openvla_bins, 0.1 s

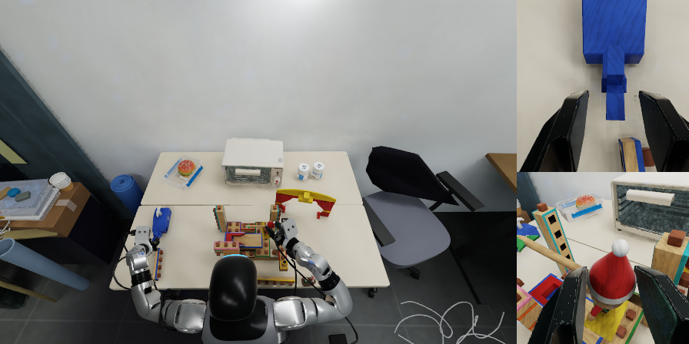R 48 200 887, -62 -45 64, 78 -38 50, 33. L -448 289 1014, -4 -10 99, 100 -3 3, 37. Camera 1030, 1 -63 -78

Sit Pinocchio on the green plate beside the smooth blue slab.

124 131 133 122 140 123 58 128 128 128 128 128 128 115
